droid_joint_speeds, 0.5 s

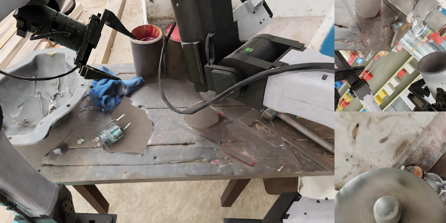R joints 46 70 59 -12 57 64, 333 -92 323, 95 -24 -21, -32 -65 -69, 76. L joints 3 93 89 -81 55 -41, 302 109 264, 8 -82 -57, 62 -40 67, 94. Camera -90 -7 567, 62 3 -78, 4 -100 -1

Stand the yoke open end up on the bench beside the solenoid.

[0.20, 0.02, -0.50, 0.72, 0.06, 0.20, 0.63, -0.07, 0.11, 0.01, 0.06, 0.26, -0.29, 0.00]
